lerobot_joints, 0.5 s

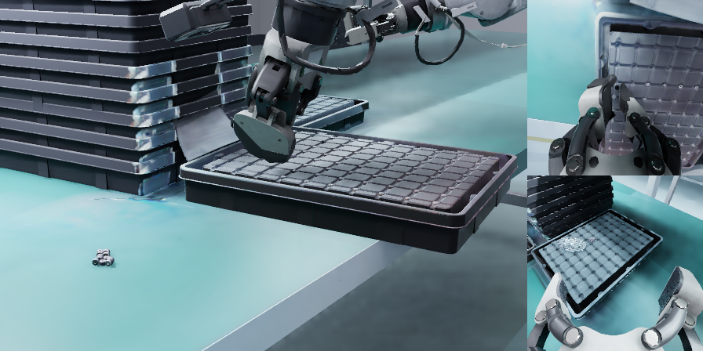R joints -134 -77 114 -106 -81 -31 -21, 260 -342 123, 93 26 -24, 27 -96 2, 121. L joints 77 -68 -50 -108 72 22 -77, 329 104 61, 29 -11 -95, -36 -93 0, 4. Camera 288 767 233, 6 -96 -29, -100 -7 0
{"right_j1.pos": -133.7, "right_j2.pos": -77.5, "right_j3.pos": 113.5, "right_j4.pos": -106.4, "right_j5.pos": -81.0, "right_j6.pos": -30.6, "right_j7.pos": -20.9, "right_grip.pos": 100, "left_j1.pos": 77.3, "left_j2.pos": -68.2, "left_j3.pos": -49.6, "left_j4.pos": -108.2, "left_j5.pos": 71.6, "left_j6.pos": 21.7, "left_j7.pos": -77.2, "left_grip.pos": 3}

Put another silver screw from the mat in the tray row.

{"right_j1.pos": -133.7, "right_j2.pos": -77.5, "right_j3.pos": 113.5, "right_j4.pos": -106.4, "right_j5.pos": -81.0, "right_j6.pos": -30.6, "right_j7.pos": -20.9, "right_grip.pos": 100, "left_j1.pos": 76.7, "left_j2.pos": -68.4, "left_j3.pos": -46.0, "left_j4.pos": -108.9, "left_j5.pos": 72.5, "left_j6.pos": 23.2, "left_j7.pos": -76.9, "left_grip.pos": 1}
